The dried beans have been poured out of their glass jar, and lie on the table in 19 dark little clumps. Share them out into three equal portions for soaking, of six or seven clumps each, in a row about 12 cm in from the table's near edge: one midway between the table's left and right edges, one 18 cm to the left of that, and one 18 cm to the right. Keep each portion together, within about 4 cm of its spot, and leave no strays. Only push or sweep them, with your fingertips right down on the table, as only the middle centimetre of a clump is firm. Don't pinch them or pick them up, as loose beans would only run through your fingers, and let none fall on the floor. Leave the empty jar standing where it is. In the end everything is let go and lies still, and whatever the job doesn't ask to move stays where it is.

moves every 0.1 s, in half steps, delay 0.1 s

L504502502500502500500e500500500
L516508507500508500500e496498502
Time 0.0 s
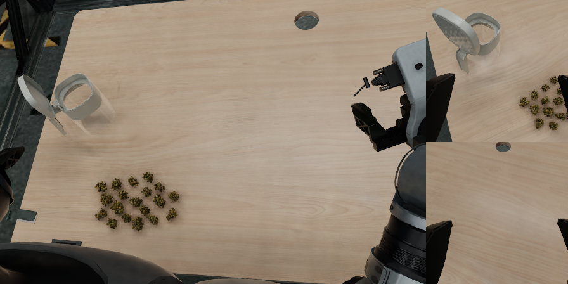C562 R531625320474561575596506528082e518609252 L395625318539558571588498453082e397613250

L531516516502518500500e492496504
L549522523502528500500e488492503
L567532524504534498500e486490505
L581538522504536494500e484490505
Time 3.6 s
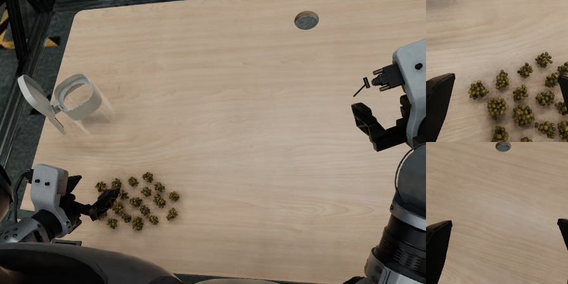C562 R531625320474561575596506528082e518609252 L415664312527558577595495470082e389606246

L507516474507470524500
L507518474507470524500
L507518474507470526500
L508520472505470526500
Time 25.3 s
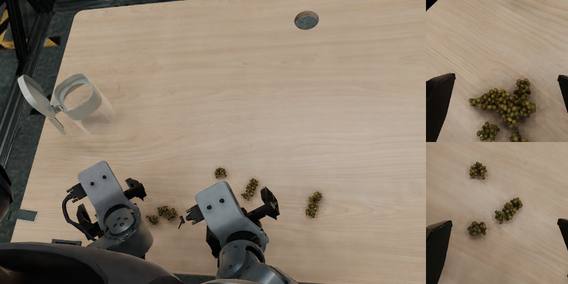C562 R478666302488564576592479532082e513611243 L415668310445558560581523553082e419619246

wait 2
R492506528500504500500 L479500487500508500500
R485510557500508500500 L459500476500516500500
R493514548498508498500 L467498480502514498500
R501524546494510496500 L473498482502514494500
R497528556494512496500 L463500478502514496500
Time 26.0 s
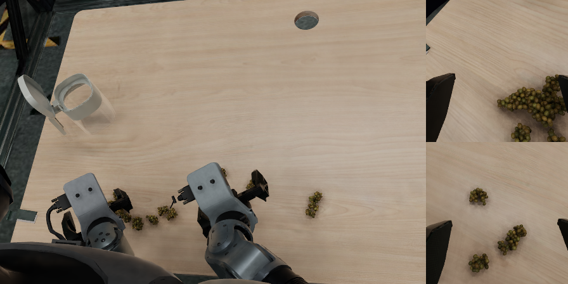C562 R474666311490563577593478529082e508614249 L410668307450557565586523546082e413617241

R495522550496510498500 L465502478500512498500
R504526534496508498500 L461502480502512496500
R502522534496508498500 L449506473502516496500
R500526530498506500500 L448506471502514498500
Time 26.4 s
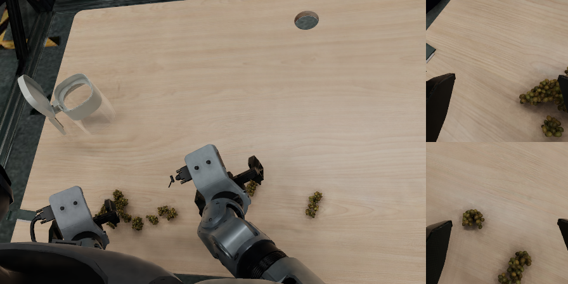C562 R472670320494564577594478526082e502615255 L403669301457557570590523537082e408614237

R505532518 L459506480502510498500
R509534511 L472516492
R505528512 L478524501
R512516509500508498500 L482530501
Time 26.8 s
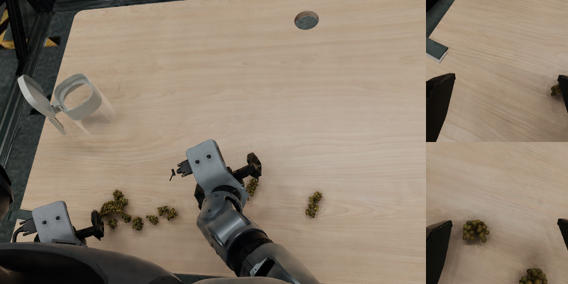C562 R472675322495565576595479524082e497615259 L399672300462557573593521532082e405613236

R516508505500516498500 L482530499
R528504494500528498500 L490520507498502502500
R539504486498536498500 L501516512494508502500
R557502475498540498500 L521514511492504502500
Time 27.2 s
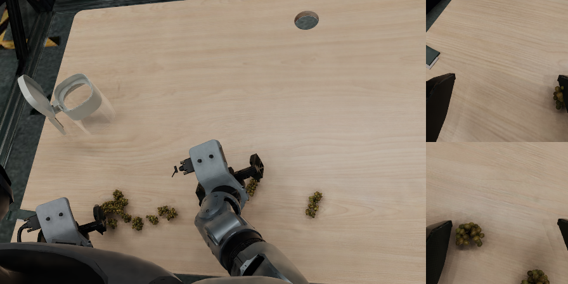C562 R474676322504564577597479512082e495615258 L398673304463554575593520532082e407615239

R568502470498542498500 L535512514492498502500
R574502466498542498500 L534512508492494502500
R574502464498542498500 L522506507496494502500
R574502462498542498500 L506490498
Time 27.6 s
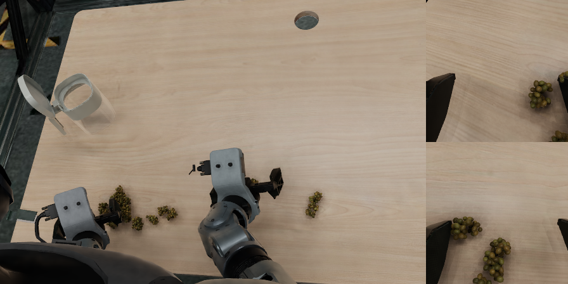C562 R486676316523564574597479488082e496616253 L405675307462557573592520532082e409616241

R572502462498542500500 L497480490
R572502462498536500500 L485464483
R574502464498528500500 L475460475
R574502466498516498500 L481474481500504500500
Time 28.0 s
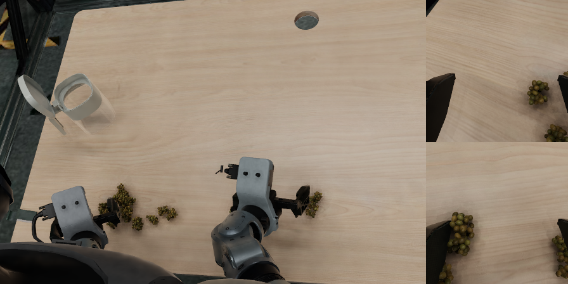C562 R498676310538564567592479468082e499616247 L404670304462557573592522532082e407615239

R574502468498508500500 L490488491500510498500
R572502470498498500500 L496498498500516498500
R572502472498496502500 L496500494500518498500
R557502477498494502500 L496502494502518500500
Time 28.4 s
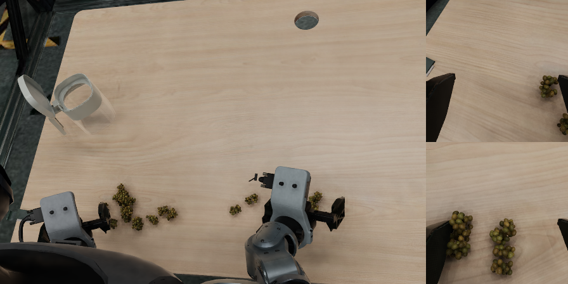C562 R511675305539563567592478468082e506614242 L403669303468557576595521524082e403612236

R545502482498494502500 L496504494500516500500
R525490487 L494504494500518502500
R511478491 L494502494500518500500
R486466497 L494502492500518500500
